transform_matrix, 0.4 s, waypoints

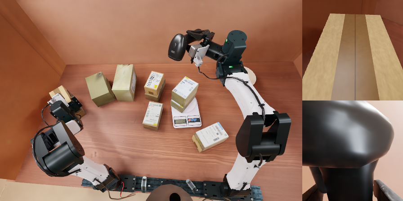R 532 -65 392, 54 84 7, 20 -21 96, 55. L 358 570 133, 68 64 -36, 69 -73 0, 91. Camera -3 3 822, 49 12 -86, 7 -99 -9
right matrix: -0.820 0.200 0.537 0.532 0.500 -0.208 0.841 -0.065 0.280 0.957 0.070 0.392; gripper: 0.055
left matrix: 0.264 0.685 0.679 0.358 0.248 -0.728 0.639 0.570 0.932 -0.001 -0.362 0.133; gripper: 0.091

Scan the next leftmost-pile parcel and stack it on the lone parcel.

right matrix: -0.821 0.201 0.535 0.532 0.498 -0.206 0.842 -0.065 0.280 0.958 0.069 0.392; gripper: 0.015
left matrix: 0.230 0.684 0.692 0.359 0.220 -0.729 0.648 0.571 0.948 0.004 -0.318 0.154; gripper: 0.058
